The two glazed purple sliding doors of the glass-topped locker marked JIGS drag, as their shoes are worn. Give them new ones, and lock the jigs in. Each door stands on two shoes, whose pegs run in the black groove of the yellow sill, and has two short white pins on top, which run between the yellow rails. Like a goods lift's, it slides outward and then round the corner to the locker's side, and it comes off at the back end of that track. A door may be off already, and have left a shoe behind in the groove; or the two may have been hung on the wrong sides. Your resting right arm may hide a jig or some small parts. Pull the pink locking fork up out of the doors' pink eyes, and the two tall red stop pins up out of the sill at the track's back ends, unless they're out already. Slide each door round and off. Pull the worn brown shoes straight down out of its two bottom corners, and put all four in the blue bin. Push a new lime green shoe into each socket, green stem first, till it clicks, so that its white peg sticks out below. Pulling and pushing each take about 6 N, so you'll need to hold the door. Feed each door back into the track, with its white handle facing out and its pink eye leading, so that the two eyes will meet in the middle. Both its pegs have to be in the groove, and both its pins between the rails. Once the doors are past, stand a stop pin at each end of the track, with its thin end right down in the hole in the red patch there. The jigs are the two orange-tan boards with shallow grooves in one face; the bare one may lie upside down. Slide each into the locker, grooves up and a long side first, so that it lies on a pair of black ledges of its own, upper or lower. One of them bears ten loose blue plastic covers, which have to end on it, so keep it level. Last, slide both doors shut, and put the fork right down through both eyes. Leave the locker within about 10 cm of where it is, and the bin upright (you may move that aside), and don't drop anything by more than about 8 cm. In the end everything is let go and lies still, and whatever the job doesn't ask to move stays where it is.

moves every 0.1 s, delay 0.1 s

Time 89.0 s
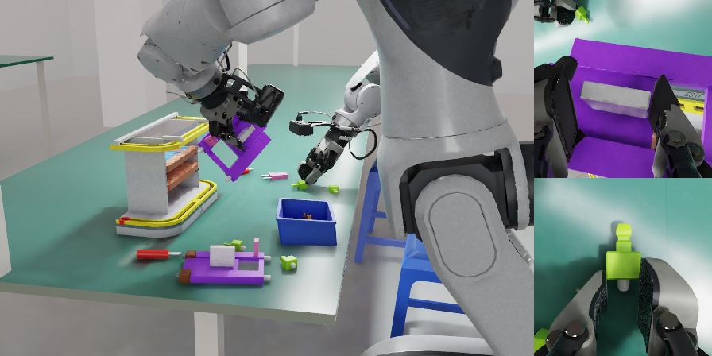C516 R524610603442579480467500595020e609507651 L493565531546571554452571448045e499498431

R501501500500500500481
R500501500
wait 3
R500490500 L499505501497497497490
R500480500 L498510502494493495490
R494468492504494502490 L496519502488486491490
R489463485507488503490 L496526502484481487490
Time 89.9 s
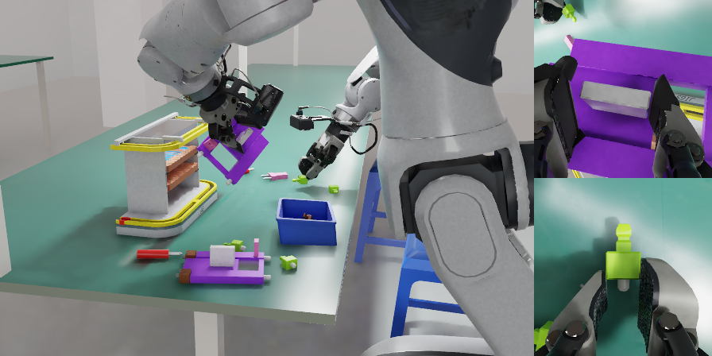C516 R524604602443580480465498594020e608506652 L492569532545572553463569437045e498499433

R477466468513477506490 L497527502484481487490
R468472456519468509490 L497527503485482487490
R463474446519465510490 L497520502489487490490
R461473445519465510490 L499514501492491494490
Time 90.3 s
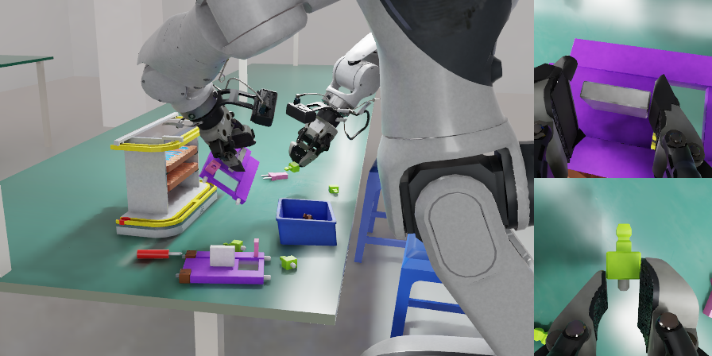C516 R516594587446581477431472566020e603512650 L490578533545575549493557418045e496503438

R460472445519465510490 L499507500496496497490
R460472444519464510490 L501503500
R462473448517467510490
R465476453515471509490
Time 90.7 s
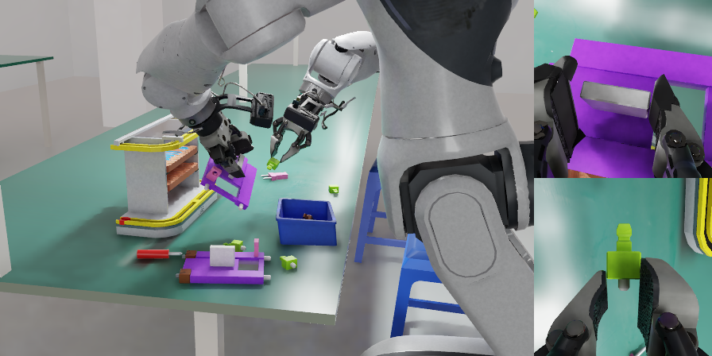C516 R503586567450582474414451513020e589527641 L490580533545575548497555417045e496504440

R474482466511479507490e464519480
R481486476507486505490e473510486
R491493488504494503490
R496496495
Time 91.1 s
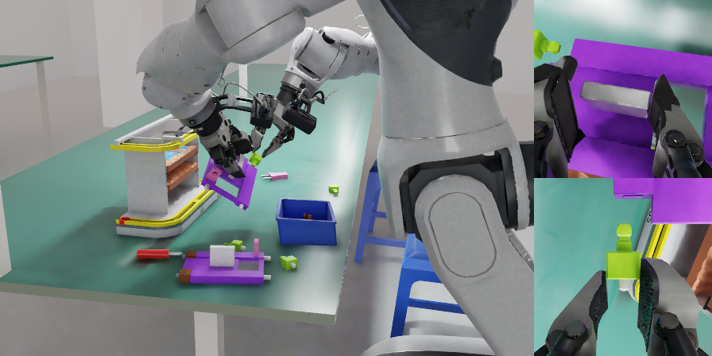C516 R495581557450582473417445488020e578533636 L490580533545575548497555416045e496504440

hold
hold
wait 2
R499499497500500499490
R500500494
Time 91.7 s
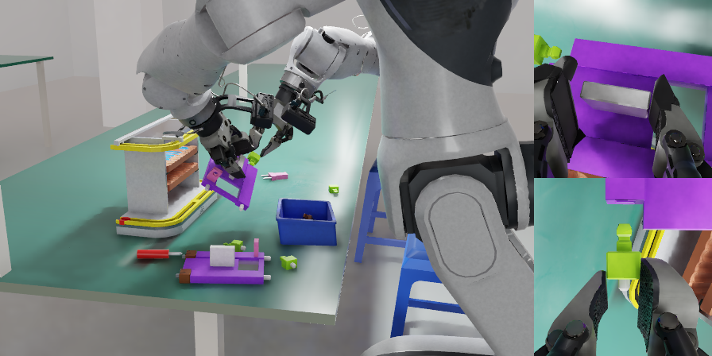C516 R495581556450582473417446488020e576534634 L490580533545575548497555416045e496504440

R500500493500501499490
R500502493
R500503492e490500497
R500504493e489499498
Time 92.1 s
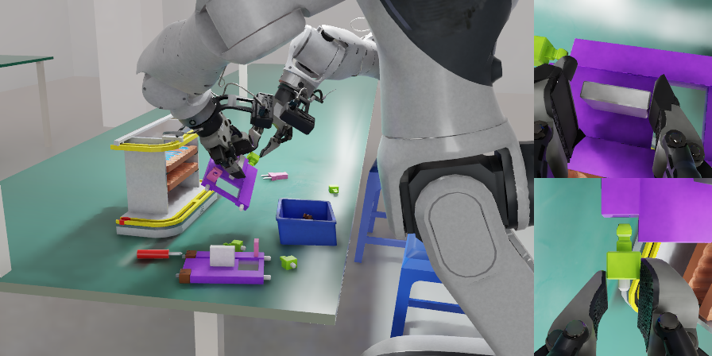C516 R495581553451583473416446489020e575535633 L490580533545575548497555416045e496504440

R499502496
R500502495
R500503493
R500502492
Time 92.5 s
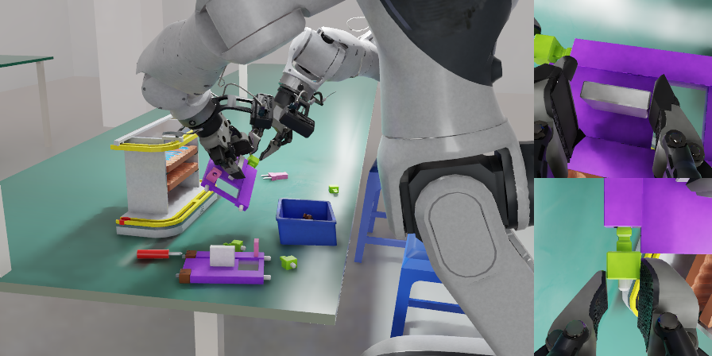C516 R495582551451583474416446488020e572536632 L490580533545575547497554416045e496504440

R500502492
R499502492e492501496
R499501494e492499498
R499501495
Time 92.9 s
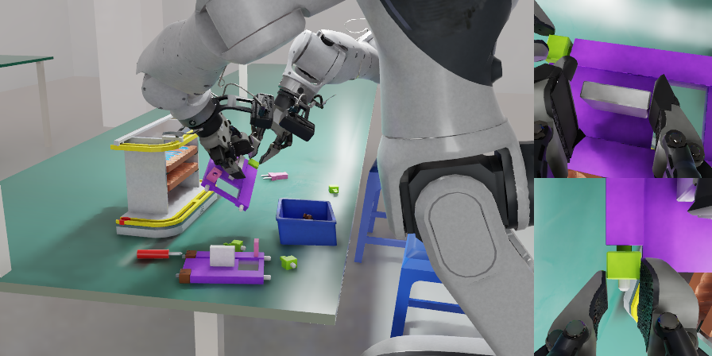C516 R495583549451583474416447488020e571536630 L490580533545575548497555416045e496504440

R499502494
R499502492
R499502491
R500501492 L501498502
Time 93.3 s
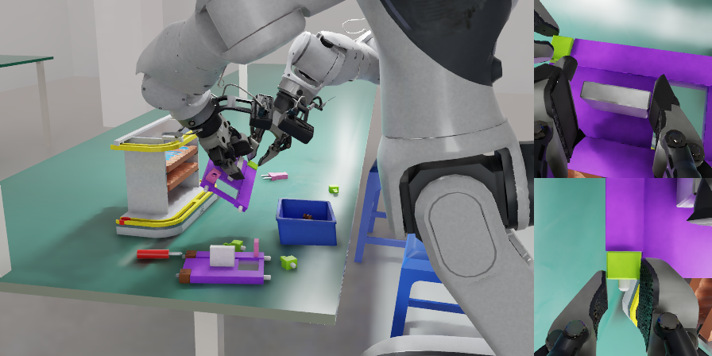C516 R494584548450583475416446488020e570537629 L489581532545576547497554416045e496504440

R501500494 L502498503
R502499494 L503497504
R502499495 L503497504
R502499495 L503497504
R502499495 L503497504
R502499495 L503497504
R502499495 L503497504
R502499494499499499515 L503497504
R502499494499499499515 L503497504
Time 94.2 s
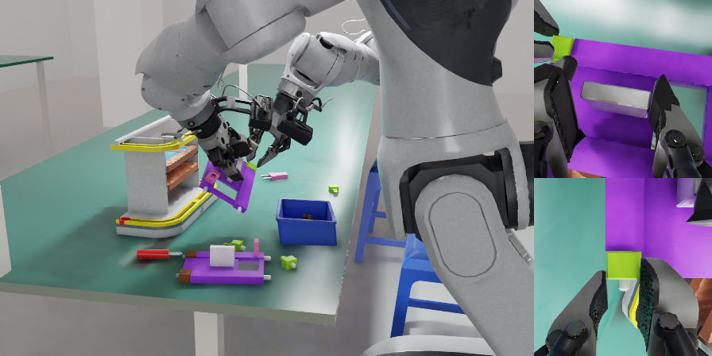C516 R494584548451583475416447488021e569537629 L489581532545576547497554416045e496504440

R501499495499499500512 L503497503
L501498501
hold
hold
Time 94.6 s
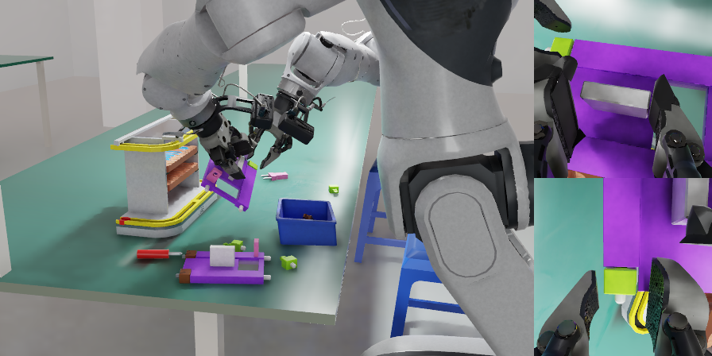C516 R494584546451583474416447488032e570537629 L490580533545576547497554416045e496504440

hold
R505493506
R509486512
R505482516492506493500 L498501499
R501481517483511487500 L497502498
R490483519478515484500 L498502499
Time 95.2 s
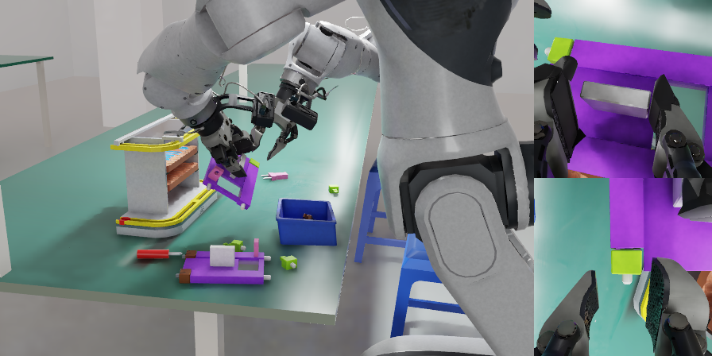C516 R497577550458584466411455500032e572535633 L490580533546575548497555417044e496504440

R487489516475517481500 L498502499
R483491517474519480500 L499501499
R484492516474518479500
R485493516474518479500 L501499510503503504490
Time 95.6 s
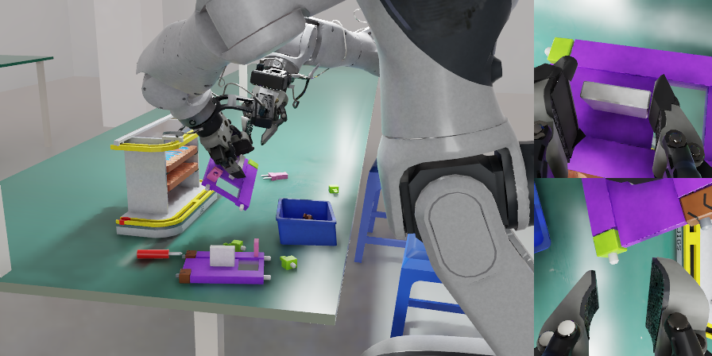C516 R493572554472577442406491533032e574532636 L490580533546575548497555416044e496504440

R484493515474519479500 L502498521506506509490
R485494515474518479500 L505496526508508510490
R486494514474518479500 L504495525508508509490
R487495514477516481500 L502497514504505505490
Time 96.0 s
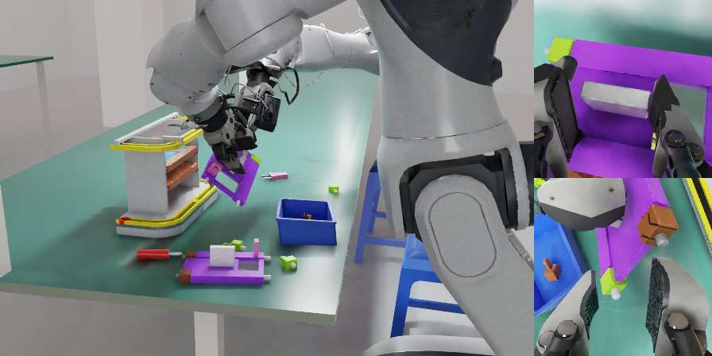C516 R487568559476557422421536550032e576532637 L491579542540576551482561423044e495505442

R488496512479514483500 L501498505
R491497508484511487500e504507493
R494499506490508491500e504507493
R497499502495504496500
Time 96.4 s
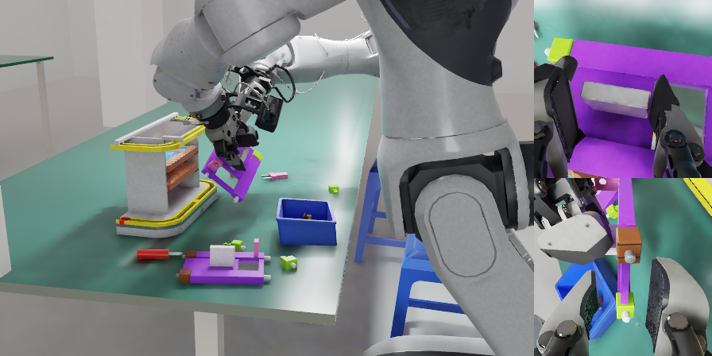C516 R484566563473543414439561550032e577533635 L491579543540576551480562424044e495505443

hold
hold
hold
R498503495
R497505489
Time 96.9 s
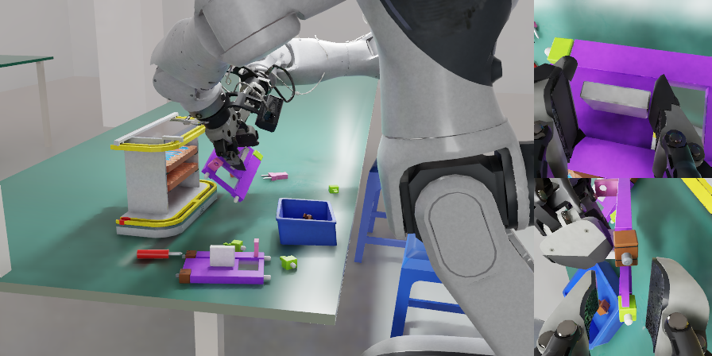C516 R483567563472542414440562550032e577535634 L491579543540576551480562424044e495505443

R496506486499499500500
R496506486
R495506487
R496505487500499501500
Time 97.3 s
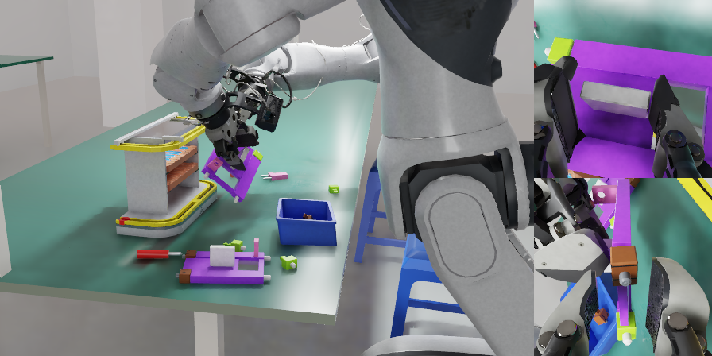C516 R481569557472542413439563549032e575536631 L491579543540576551480562424044e495505444

R498502492500500501467
R499500497500500501467
R500500499500500500479
R500500500500500500484
